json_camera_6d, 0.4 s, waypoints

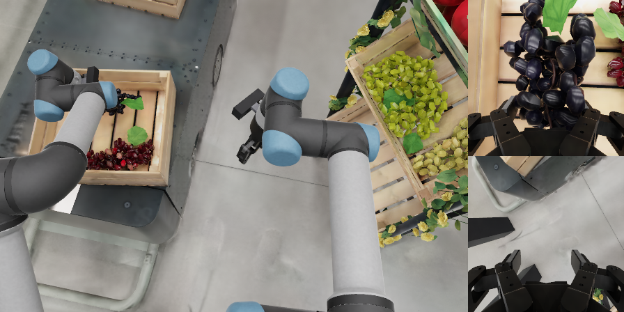R 48 -12 1037, -24 47 85, 65 -57 50, 65. L -465 -184 1362, 26 28 92, 2 96 -29, 70. Camera 1788, 0 -36 -93
{"right": {"position": [0.048, -0.012, 1.037], "rotation": [-0.721, -0.671, 0.171, 0.651, -0.573, 0.498], "gripper": 0.065}, "left": {"position": [-0.465, -0.184, 1.362], "rotation": [0.964, -0.100, -0.245, 0.025, 0.955, -0.294], "gripper": 0.070}}

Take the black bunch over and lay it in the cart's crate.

{"right": {"position": [0.047, -0.016, 1.037], "rotation": [-0.446, -0.842, 0.303, 0.862, -0.314, 0.397], "gripper": 0.065}, "left": {"position": [-0.463, -0.175, 1.386], "rotation": [0.964, -0.100, -0.245, 0.024, 0.955, -0.297], "gripper": 0.030}}
